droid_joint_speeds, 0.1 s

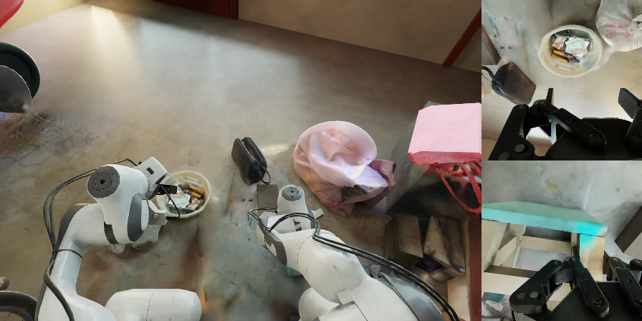R joints -20 -26 46 -164 16 143 69, 339 -164 138, 5 -13 -99, 88 48 -2, 30. L joints 3 -64 9 -161 2 127 6, 349 322 405, 51 -2 -86, 0 100 -2, 88. Camera -114 45 1134, 65 0 -76, 4 -100 3

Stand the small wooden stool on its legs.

[0.33, -0.15, -0.82, 0.21, 0.48, -0.65, -0.64, 1.00, 0.00, 0.00, 0.00, 0.00, 0.00, 0.00, 0.00, 0.00]
